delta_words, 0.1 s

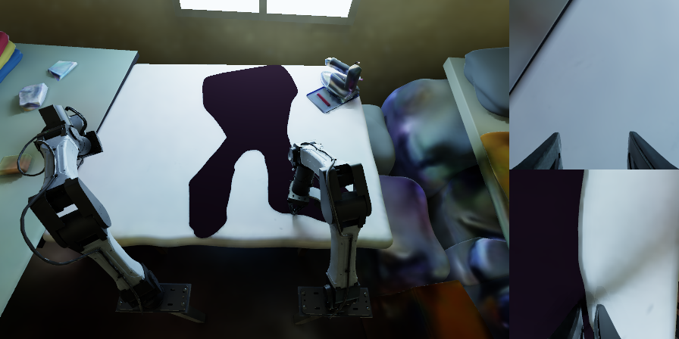R 134 898 388, -13 90 -41, -21 -43 -88, 11. L -546 749 547, -22 83 51, 91 0 41, 44. Camera 917, 0 85 53, 100 0 0

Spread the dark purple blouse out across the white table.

R left 1 tipaway 0 open 13 L open 1
